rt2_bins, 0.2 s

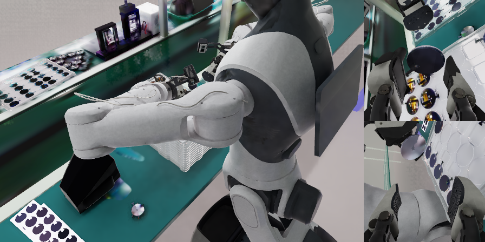R 312 -139 274, 0 96 -29, 35 -27 -90, 59. L 317 -42 273, -1 -95 -30, -75 20 -63, 42. Camera -237 624 937, 47 -52 -71, -74 -67 0

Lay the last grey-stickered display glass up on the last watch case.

0 129 140 132 153 129 128 128 127 122 131 99 130 129 191
